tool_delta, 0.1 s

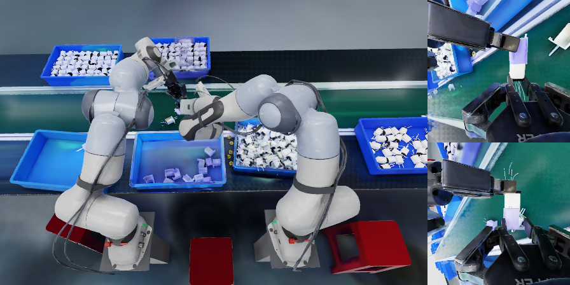R -175 986 744, -56 69 46, 57 72 -39, 38. L -161 997 811, 52 74 -43, -72 65 25, 23. Camera 1097, -1 87 49, 100 1 0

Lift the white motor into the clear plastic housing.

R515501503501502502462 L514499502500504492477
